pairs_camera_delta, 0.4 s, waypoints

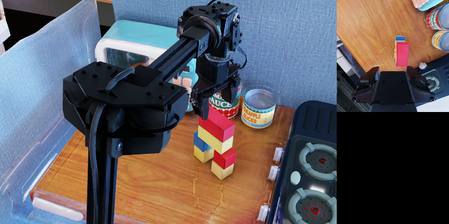R 75 -15 732, 0 73 69, 76 -45 48, 51. Camera 672, 0 -72 -69

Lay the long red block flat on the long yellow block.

done
